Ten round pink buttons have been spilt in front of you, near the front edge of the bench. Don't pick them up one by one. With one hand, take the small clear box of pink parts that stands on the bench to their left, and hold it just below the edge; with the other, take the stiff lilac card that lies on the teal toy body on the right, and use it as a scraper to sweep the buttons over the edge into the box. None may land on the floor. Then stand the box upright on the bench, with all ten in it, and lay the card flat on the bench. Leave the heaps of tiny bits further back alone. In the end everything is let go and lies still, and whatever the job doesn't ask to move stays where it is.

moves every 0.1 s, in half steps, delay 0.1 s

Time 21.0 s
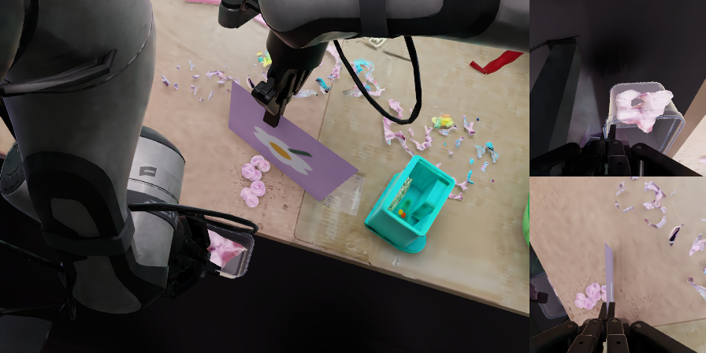C567 R531698349491595469561530573003e586566284 L515723300560580490527492596002e460559299

R468504459
R470504459504504497498
R472504460504504497498
R472504460504504497498
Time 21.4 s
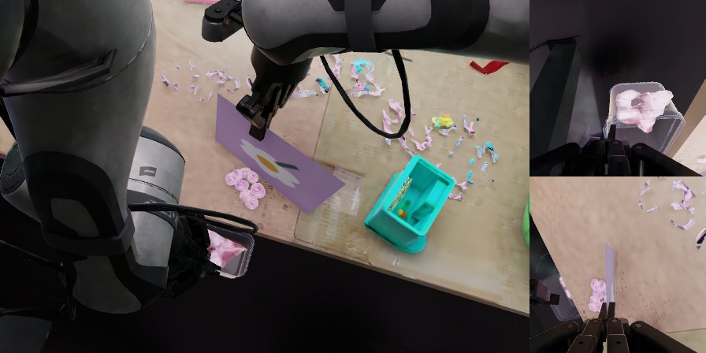C567 R526698343491594468560531574003e585565282 L515723300560580490527492596002e460559299

R470504461506504497498
R471504463506504497498
R475504464506504497498
R478504469504504497498
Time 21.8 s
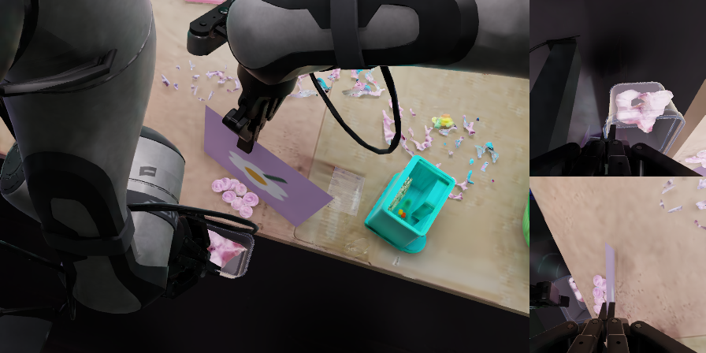C567 R522698338491594468560531574003e584563281 L515723300560580490527492596002e460559299

R486504478504504497498
R489504484504504497498
R489504486504504497498
R487504484504504497498
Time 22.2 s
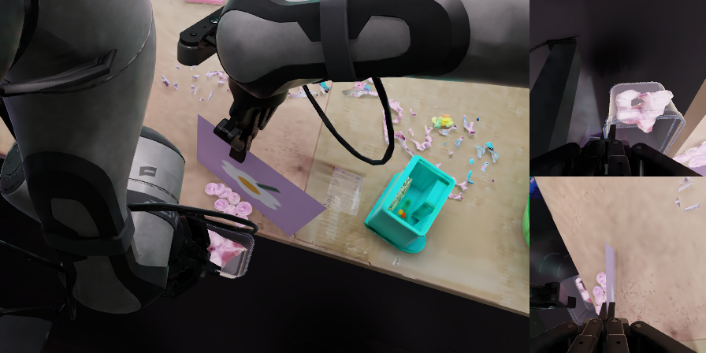C567 R520698335491594468560531574003e583562280 L515723300560580490527492596002e460559299

R484504480504504497498
R484504480504504497498
R487504484506504497498
R490504490506504497498
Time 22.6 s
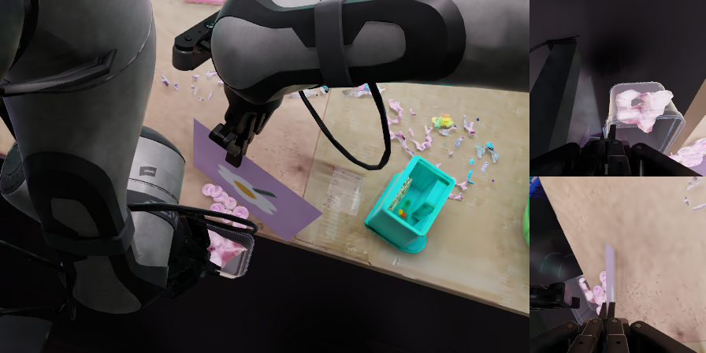C567 R519698333491594468560531574003e582562279 L515723300560580490527492596002e460559299

R495504493504504499498
R495504495
R495504497
R497504496
R497504496
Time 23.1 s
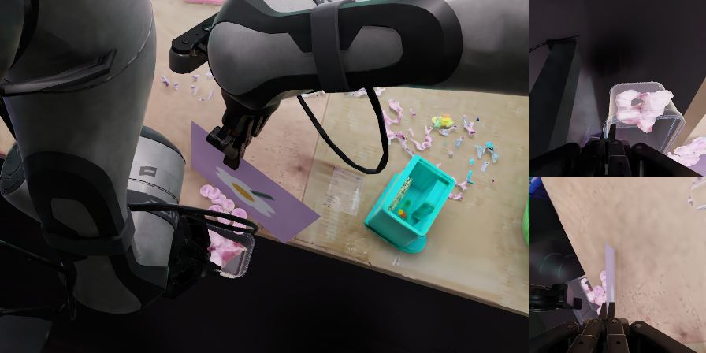C567 R518698332491594468561530574003e581561278 L515723300560580490527491596002e460559299

R498504498
R498504498
R498504498
R498504498
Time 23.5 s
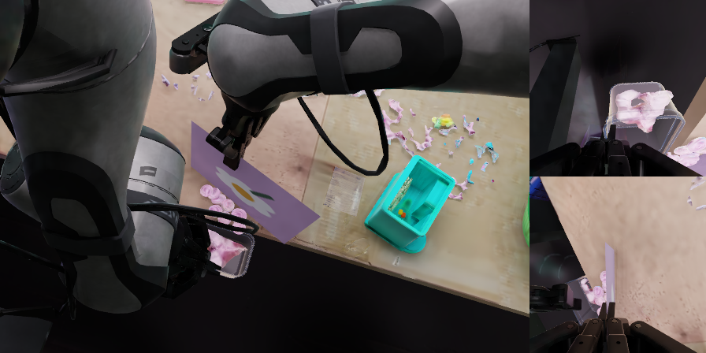C567 R518698332491595469561530573003e581561278 L515723300560580490527491596002e460559299

R498504498
R490504490
R484504480
R477504472 L496502501
R472504467 L492502501
R471504465 L479502506
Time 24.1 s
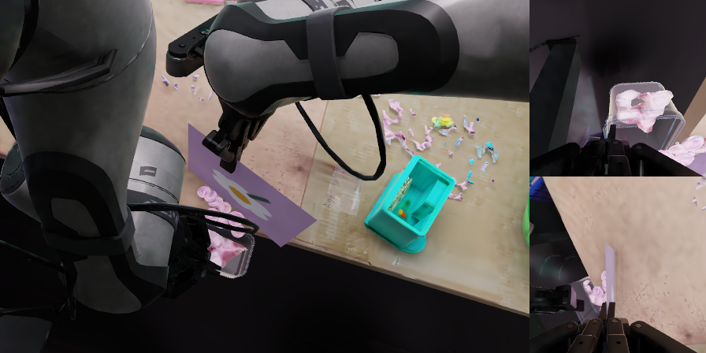C567 R517698330491595469561530573003e581560277 L515723300560580490527491596002e460559299

R500500500500500500498 L500500500
R500500500
R505500505
R505500505
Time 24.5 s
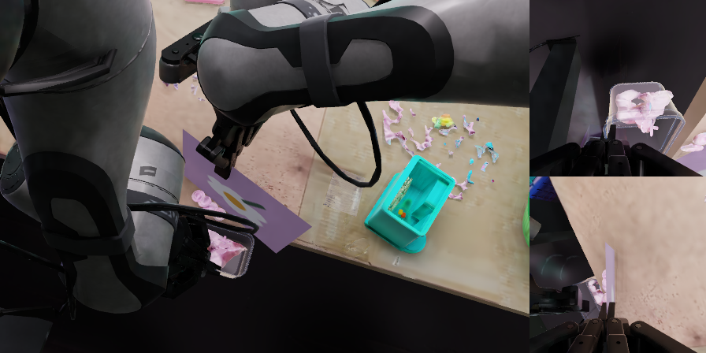C567 R515698329491595469561530573003e580560277 L515723300560580490527491596002e460559299

R505500505
R505500505
R505500505
R505500505
R505500505
R505502505 L475500507
R505504505 L452500513
R503504506 L452500513
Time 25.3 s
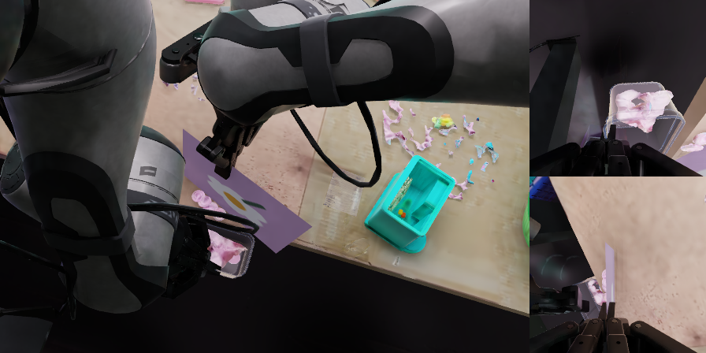C567 R515698329491595469561530573003e580560277 L515723300560580490527492596002e460559299

R497504496 L450498513
R490504488 L455494512
R482504481 L467492508
R477504474 L474492505
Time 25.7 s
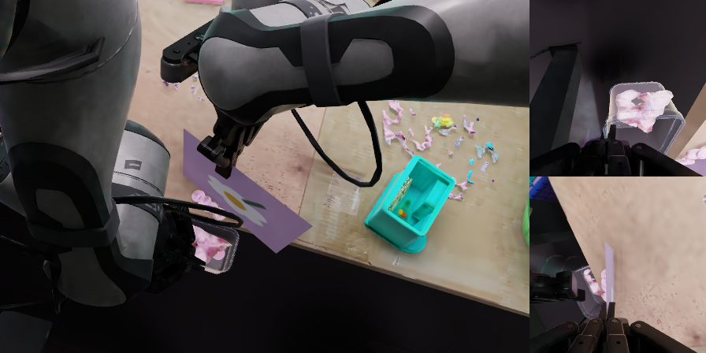C567 R516699329491595469561530573003e580560277 L509724302558581491526492596002e459559300

R471504465 L482490503
R464504458 L488492500499500494498
R464504456 L490492500499500494498
R466504457 L490492500499500494498
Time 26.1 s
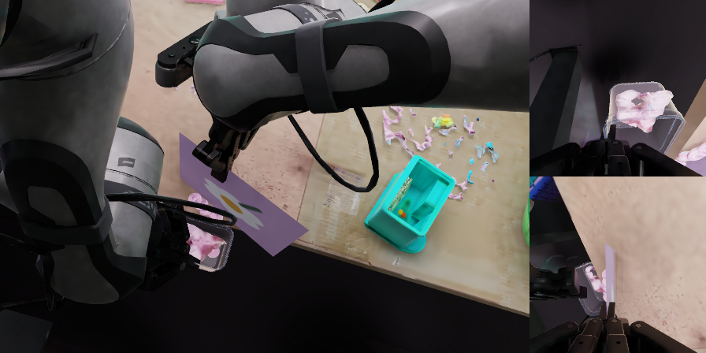C567 R514698327490595469561530573003e580559276 L508724302558581491526492596002e458558300

R469504463 L490492500499500494498
R471504465 L490492500
R474504466 L492494501
R474504466 L498496500
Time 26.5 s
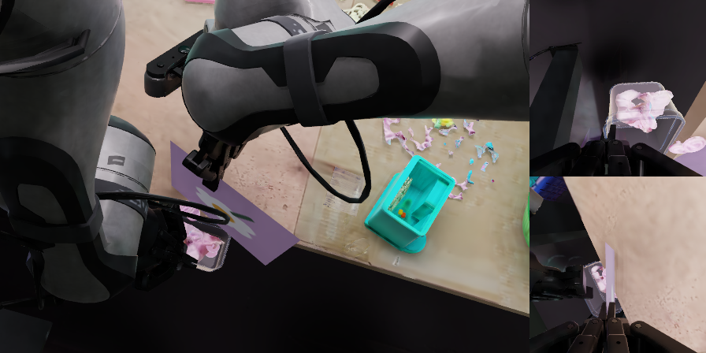C567 R511699324491595469561530573003e578559275 L506723302559580491526492596002e457558300

R476504470
R479504473
R482504479
R482504481
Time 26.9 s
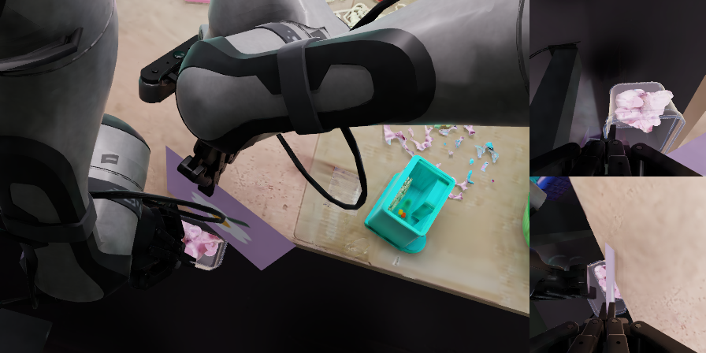C567 R510699322491595469561530573003e578558275 L506722303560579491526492596002e456557299

R485504482
R500500500 L500500500
R500500500
hold
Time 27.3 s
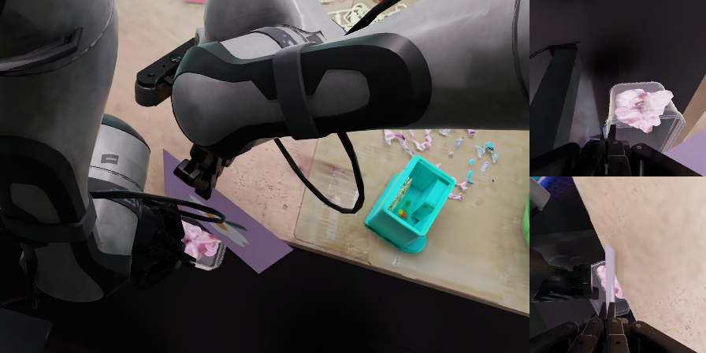C567 R509699321491595470561530573003e577558274 L506722303560579491526492596002e456557299

hold
R519484517509496496498
R539466536521494490498
R554452549528490487498
R561448554533488482498 L495470497
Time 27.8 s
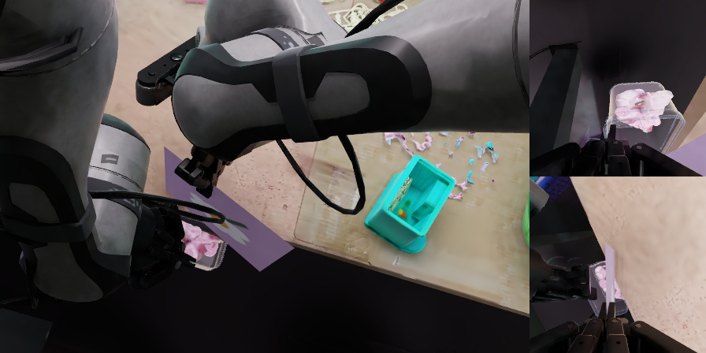C567 R510698322491596472562527574003e576557272 L506722303560579491526492596002e456557299

R560450550537484479498 L490442492
R557458543539482479498 L485414484
R544470531529486482498 L483426487
R539476525529486482498 L472418503
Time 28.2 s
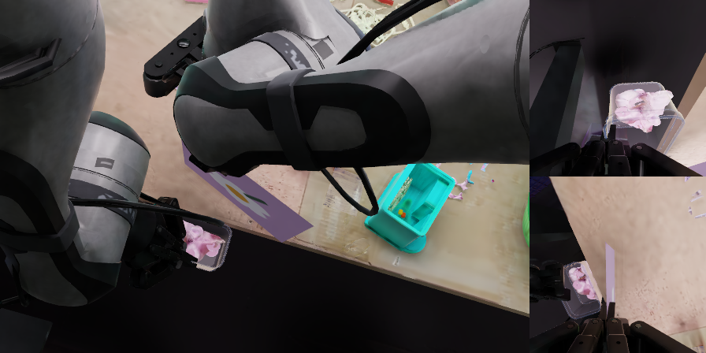C567 R515693328499599487560511579003e572552263 L506717301560579489526494596002e452554293

R535482526531486480498 L462416517
R531484525533488480498 L460418526
R524486520535488479498 L452436547
R518486519537488479498 L445458565506496499498
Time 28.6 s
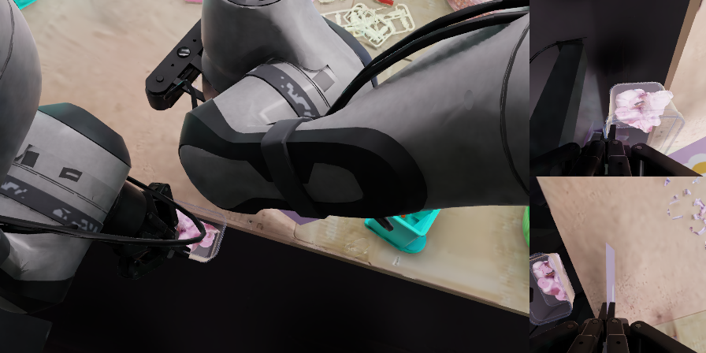C567 R519692330507600500555496583003e569550257 L503706303560579488527494596002e443548278

R515486518537488479498 L442478574504496499498
R511488516539488479498 L445492577
R509490517541488478498 L449498576
R509490517535490481498 L462500568
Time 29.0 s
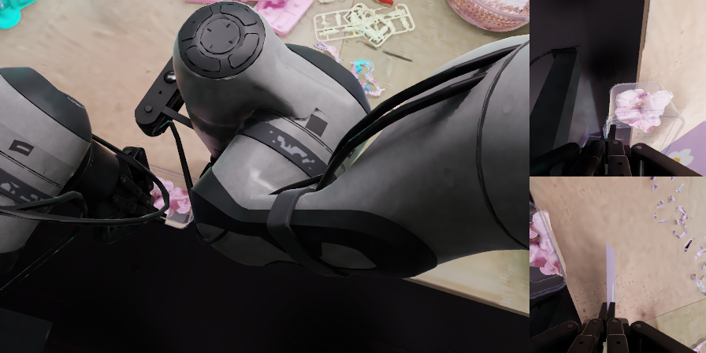C567 R520692331515597517549477584003e566549253 L494702314559581491527491596002e436546273

R505494515538488483498 L465500574
R503496518541488480498 L466502579
R501494518536490485498 L475506565
R497500515538490483498 L474510570
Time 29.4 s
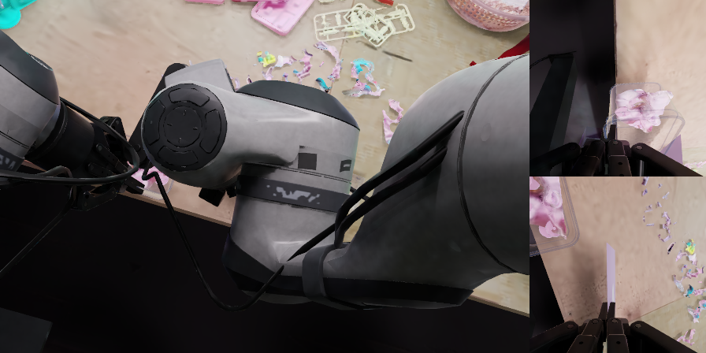C567 R521693331522591535541459581003e565549252 L487701323559580492526491596002e434546275

R497504519541490478498 L470512572
R493516519546488475498 L469516575
R485526517549486477498 L467522577
R481522518534490486498 L480522557
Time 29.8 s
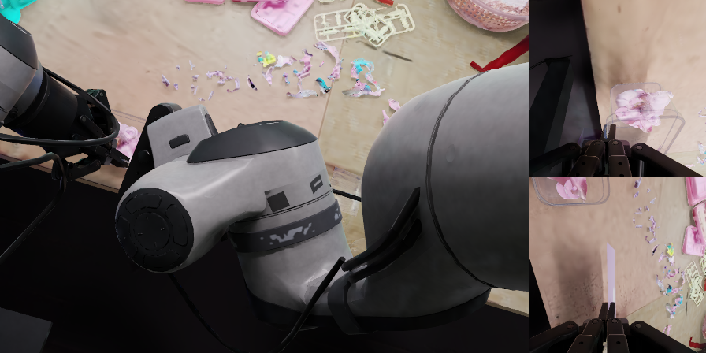C567 R522694330529579554530439573003e564550254 L481701332559581492526490596002e433547280

R479532518532490488498 L487532543
R480532524532492488498 L493538530
R480534526532492488498 L496540525
R477536520528492489498 L496538523
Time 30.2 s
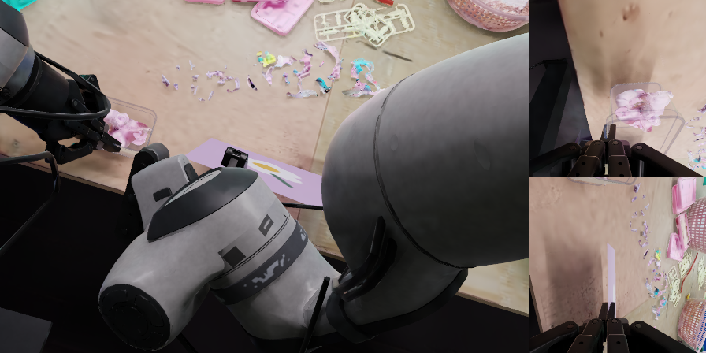C567 R521698329531567568521426563003e562554265 L478703337559581492525492597002e434548286

R475532521523494492498 L498534521
R474526525521496494498 L498528521
R473520529520496496498 L499526518
R473518531520496496498 L499524518
